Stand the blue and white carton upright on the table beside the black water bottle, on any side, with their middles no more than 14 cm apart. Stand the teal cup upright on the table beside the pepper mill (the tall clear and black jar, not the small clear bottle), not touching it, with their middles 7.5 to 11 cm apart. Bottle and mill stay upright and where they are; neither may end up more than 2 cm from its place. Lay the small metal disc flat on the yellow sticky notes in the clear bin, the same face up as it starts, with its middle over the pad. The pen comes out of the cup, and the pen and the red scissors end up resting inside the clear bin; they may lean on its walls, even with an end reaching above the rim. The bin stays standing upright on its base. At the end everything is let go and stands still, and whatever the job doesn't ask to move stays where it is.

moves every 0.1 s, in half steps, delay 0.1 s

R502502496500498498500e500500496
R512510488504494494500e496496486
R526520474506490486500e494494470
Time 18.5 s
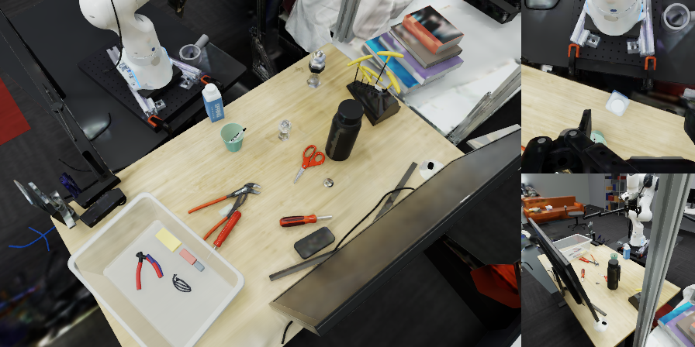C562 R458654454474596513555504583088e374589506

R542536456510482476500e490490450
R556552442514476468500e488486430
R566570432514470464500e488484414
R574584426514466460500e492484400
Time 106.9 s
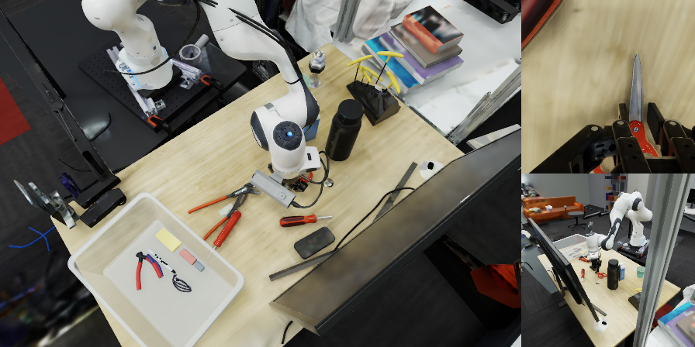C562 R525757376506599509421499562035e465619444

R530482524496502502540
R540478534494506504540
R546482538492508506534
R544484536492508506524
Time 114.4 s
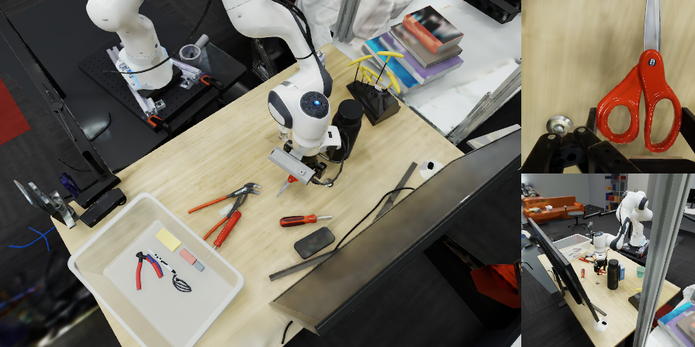C562 R537751386501600502423500564078e469617454

R502506498
R502504496
R502504494
R504504494
R504504496
R504504496
R504504496
R504504496
R504504496
R504504496
R504504496
R504502496
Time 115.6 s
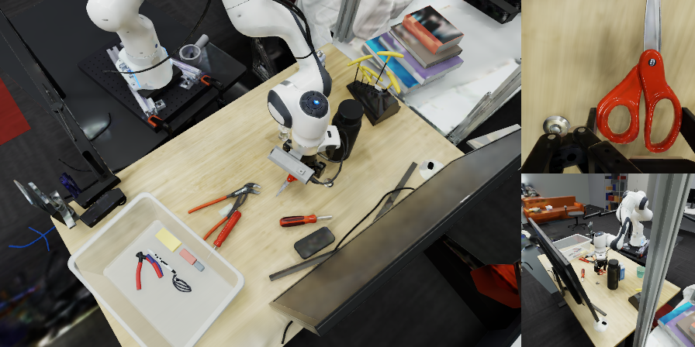C562 R536751386501600502423499564078e469617454

R506502496
R506500496
R504500496
hold
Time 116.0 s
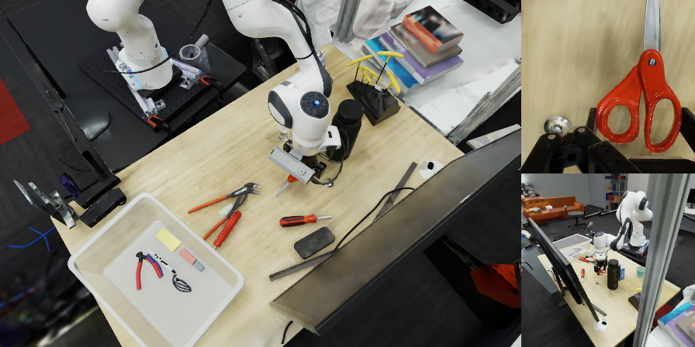C562 R537751386501600501423500564078e469617454

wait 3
R500490500
R500478500500502500490
R494458494498508500490
R488440490498512500490
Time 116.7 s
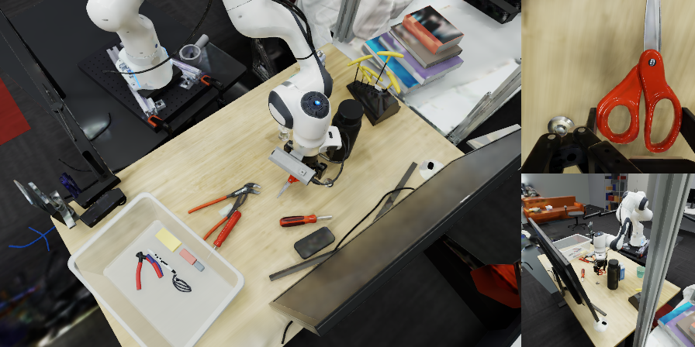C562 R537750384501600500424501565078e469617454

R470424474500520498490
R454416464502524496490
R438422456502526498490
R428430456504526498490
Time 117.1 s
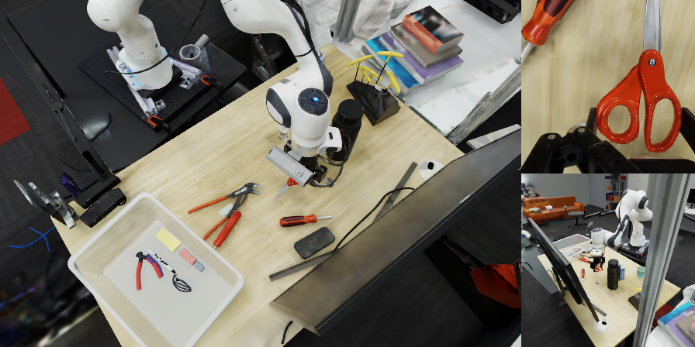C562 R535741375503600496430505571078e466614454

R430444464506524498490
R432450466506522496490
R434454466506522496490
R438456468508520496490
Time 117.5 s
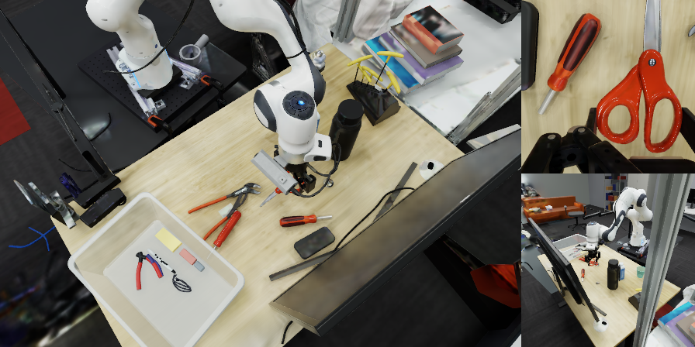C562 R526734365504600494437507578078e462610452

R438454466508520496490
R440452464508520494490
R446454464506520494490
R446452462506520494490
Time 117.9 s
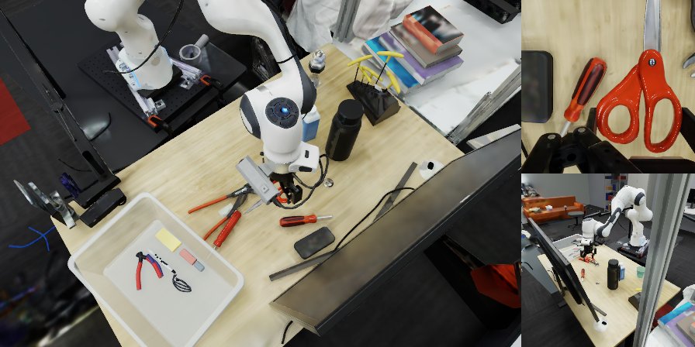C562 R517729355504600493444508583078e459608449

R448452460508520494490
R452454462508518494490
R454454458508518494490
R454456454506520492490
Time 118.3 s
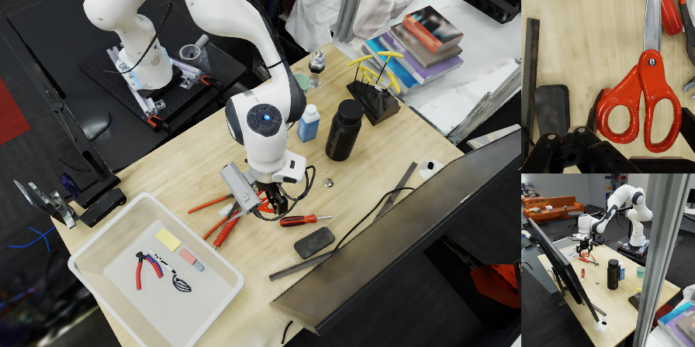C562 R509724347504600492450509586078e456607447

R458458456506518492490
R456460454506518492490
R454460452506518492490
R458462454506518494490
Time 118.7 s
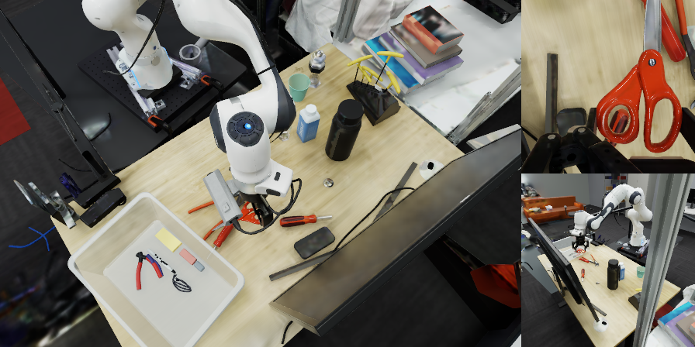C562 R500719336505599490458511590078e453607443

R456466450506518494490
R456470446506518494490
R458476444506518494490
R456484438504518494490
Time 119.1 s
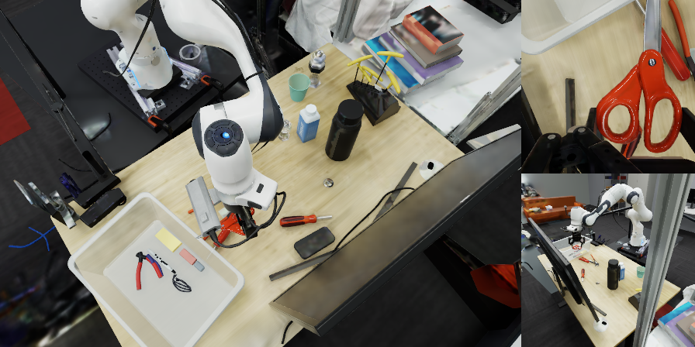C562 R491713327505599490465511593078e451607439

R456488434504518494490
R458492438504518494490
R458494434504518494490
R456496432504520494490
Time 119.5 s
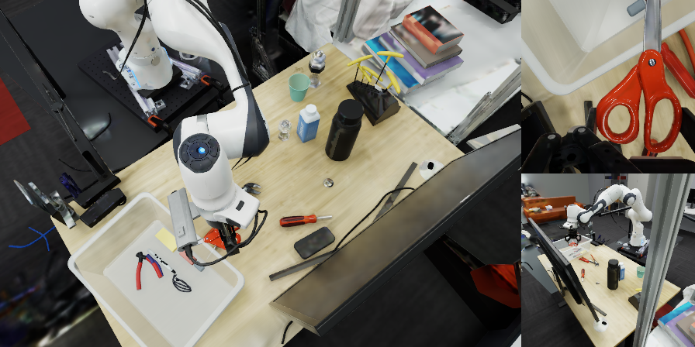C562 R483711316506599488472513595078e448610434

R460498434502518494490
R460506432502520496490
R458512430502520494490
R462514432502520494490
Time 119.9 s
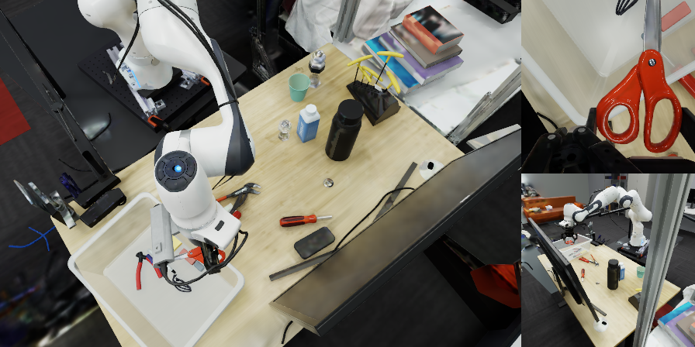C562 R474711306506599486480514597078e447615428

R462526430502520494490
R464536430502522494490
R468540434500522494490
R474556440500522494490
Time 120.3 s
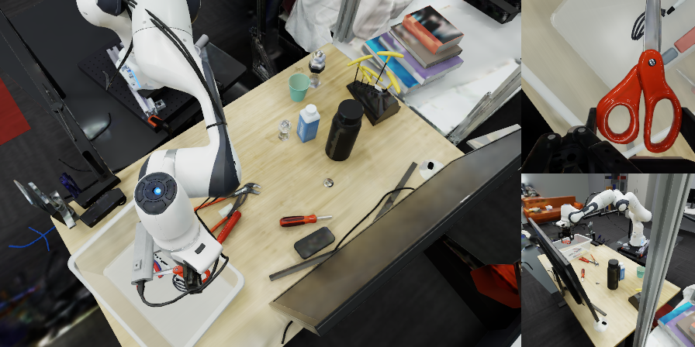C562 R466715296505599484490516598078e445622421

R478566444500522494490
R484568448498522494490
R488578450496522492490
R492584452494524492490
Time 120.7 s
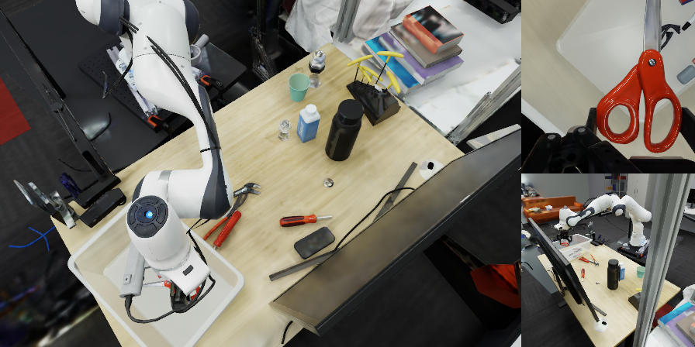C562 R461723290503599484498516599078e444630416

R498578458494522492490
R500582462494522492490
R502584464492524492490
R506564470494518492490
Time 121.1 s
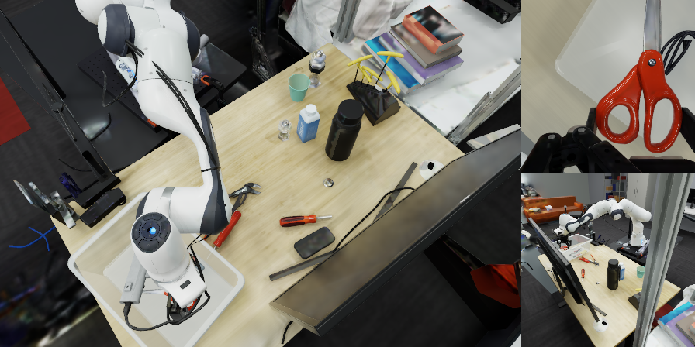C562 R458737285501598481509519598078e443640412

R506562476494518492490
R508556478494518492490
R510546482494516492490
R510544484494514492490
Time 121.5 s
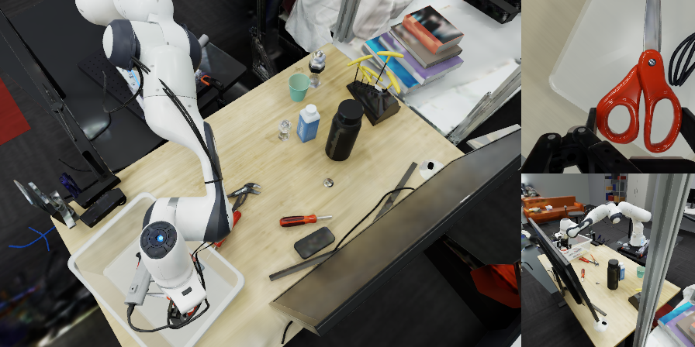C562 R457746283500598479516521596078e443647410

R510538486496512492490
R510534488496510492490
R508526488496508492490
R508522488498508492490
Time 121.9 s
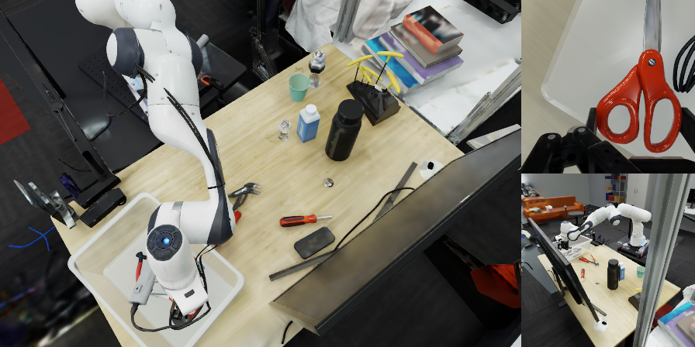C562 R457752283499597478519522596078e443651410

R508520490498506492490
R510520490498506492490
R510518492498506492490
R510516492498506492490
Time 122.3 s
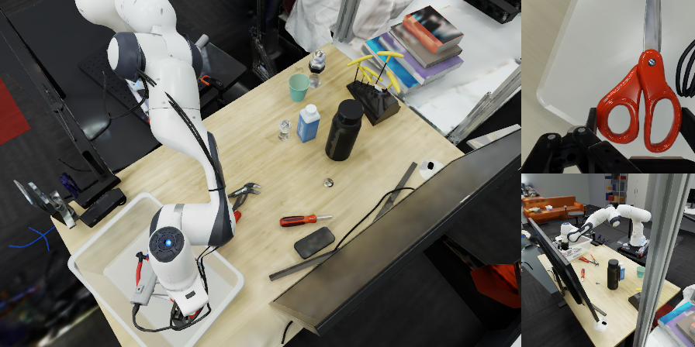C562 R457754283498597478520522595078e443653409

R508516492498506492490
R508510492498504492490
R508508490498504492490
R508504492498504492490
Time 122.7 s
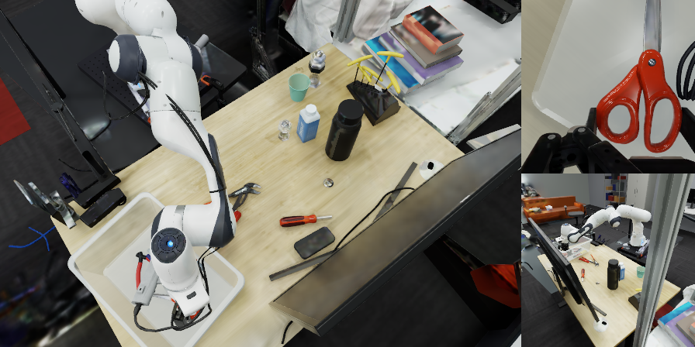C562 R457756283498597478521522595078e443655409

R508502492498504492490
R508502492498504492490
R508502492498504492490
R506502494498504492490
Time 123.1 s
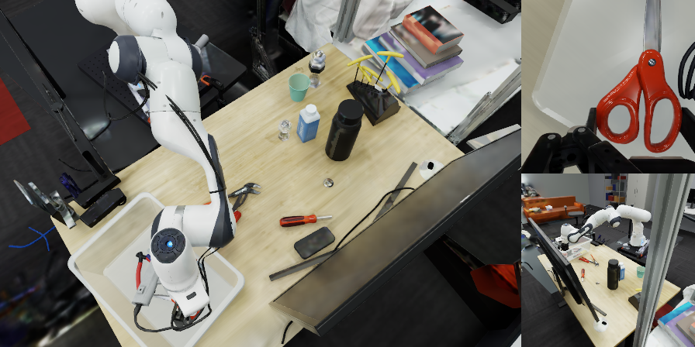C562 R458756282499597477522522595078e442655409

R504502496
hold
hold
hold
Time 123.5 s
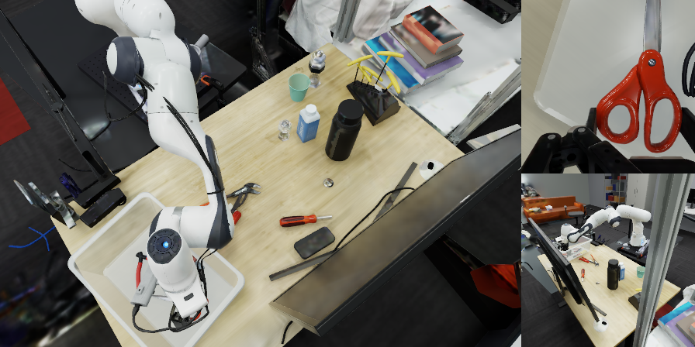C562 R458756281502597477524522595078e442655409

hold
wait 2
R500500502500500502514
R500500502500500502510
R500500502500500502510
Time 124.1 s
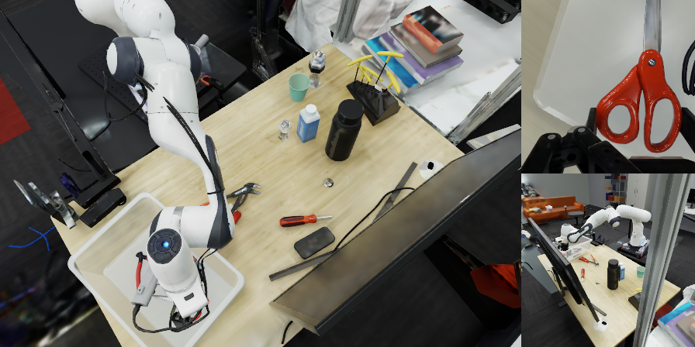C562 R458756281502597476524522595083e442655409

R500500502500500502505
hold
hold
hold
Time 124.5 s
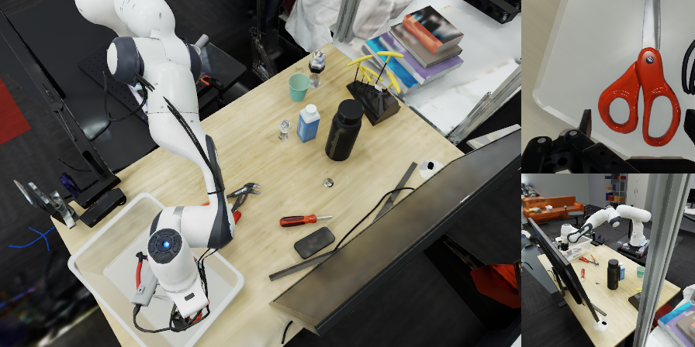C562 R459756282502597477524522595088e442655409

hold
R494500500
R494500500
R496500500
R498482504
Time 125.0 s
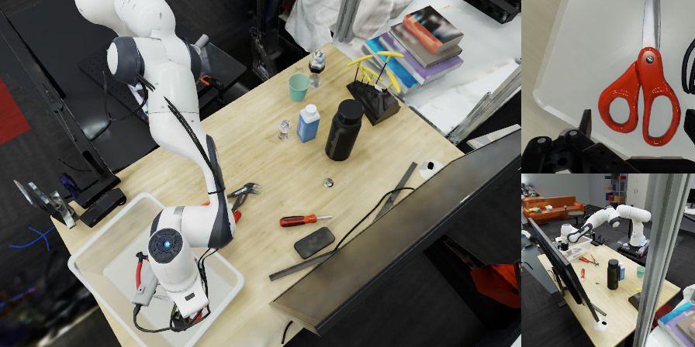C562 R459756281501597476524523594088e442655409

R498464508
R500428518502506500460
R502394530504512500460
R506366548508522502463
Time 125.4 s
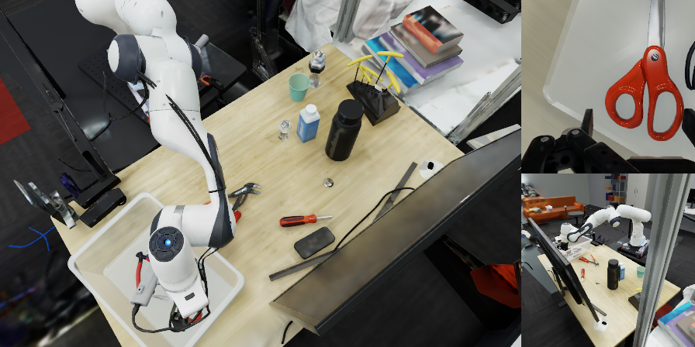C562 R459750280500596474525525593074e444651410

R512350566514530502473
R526354588518540502483
R538362602520546502493
R546396606520544502500
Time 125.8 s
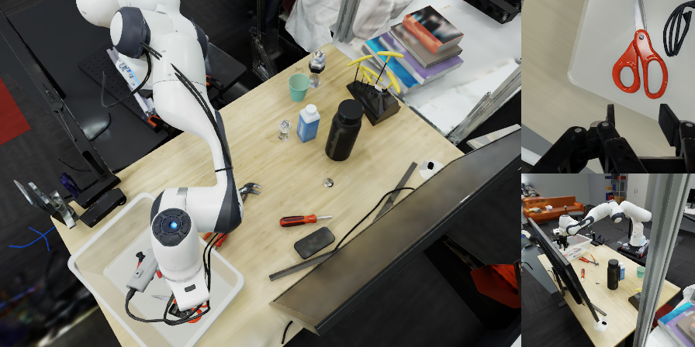C562 R463728285494597476541524588047e449640416

R550424604518542502500
R550446598518538502500
R528470576514526502500
R530478574514526502500
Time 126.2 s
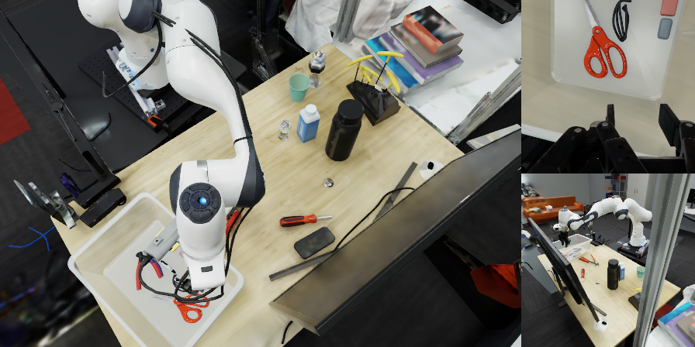C562 R473718296489598483556521580047e455633423

R534482576516528502500
R546480584516532502500
R536478570514524502500
R542482570512524502500
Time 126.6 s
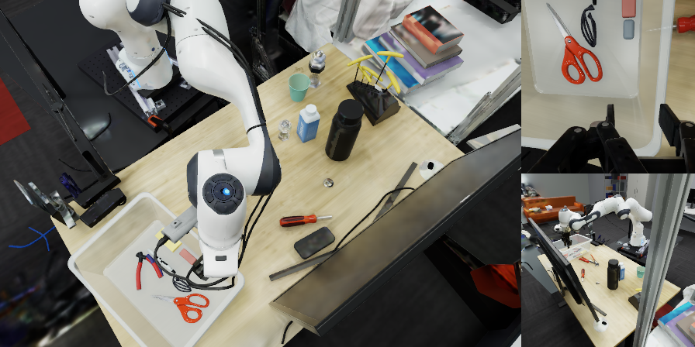C562 R479718303486598488566518573047e457632426

R546488572514528502500
R554492580514532502500
R540490564512524502500
R542494562512524502500
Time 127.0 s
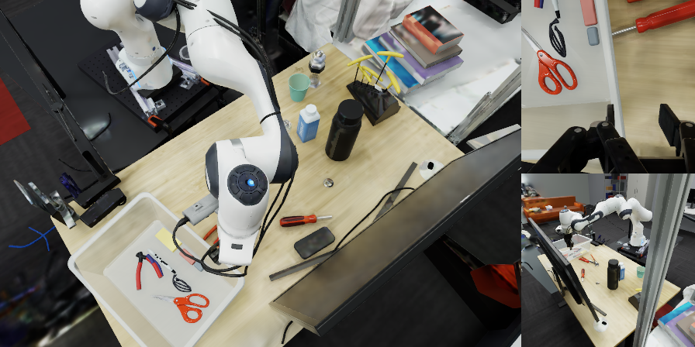C562 R488718312485599493576516563047e461631429

R544500566514526502500
R552506572514530502500
R542504556512522500500
R550512558512524500500
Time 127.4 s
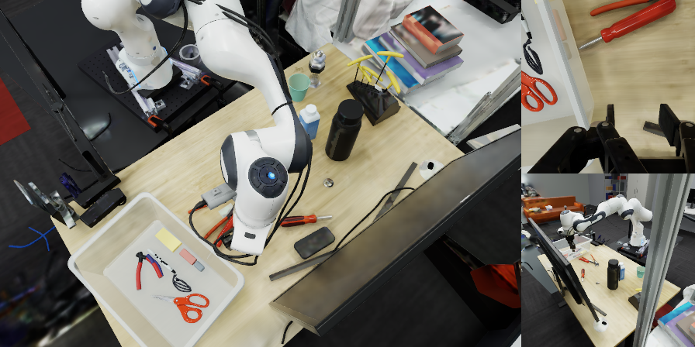C562 R495718320483599499584515552047e463631432

R554520560514526500500
R564524568514530498500
R552520554512522498500
R554522556512524498500
